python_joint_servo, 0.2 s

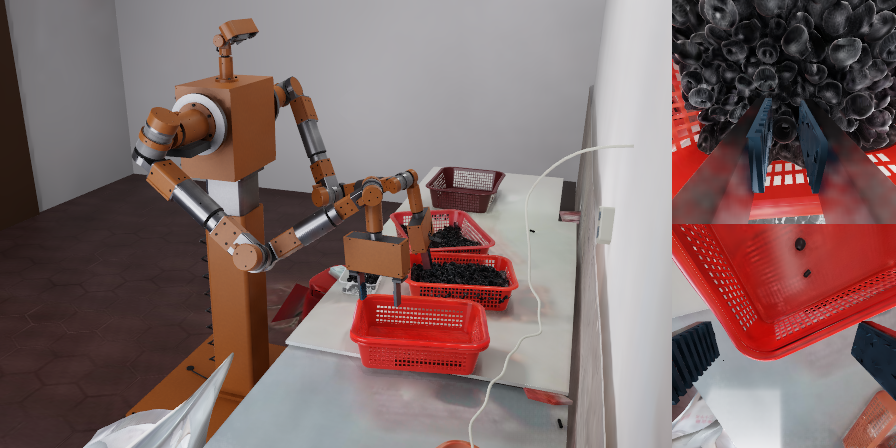R joints 149 -79 -111 -70 28 118 -60, 549 -266 189, 9 2 -100, 97 -21 8, 88. L joints -118 -107 118 -78 10 102 -33, 570 190 99, 21 8 -98, 7 -100 -6, 16. Camera 954 -1673 916, -33 88 -34, 94 35 0
right.servo_j([2.599, -1.385, -1.932, -1.226, 0.482, 2.064, -1.041])
right.gripper.move(0.088)
left.servo_j([-2.058, -1.860, 2.060, -1.361, 0.181, 1.778, -0.568])
left.gripper.move(0.016)

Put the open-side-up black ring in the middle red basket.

right.servo_j([2.601, -1.391, -1.940, -1.221, 0.476, 2.063, -1.042])
left.servo_j([-2.058, -1.843, 2.051, -1.328, 0.162, 1.734, -0.565])
left.gripper.move(0.012)
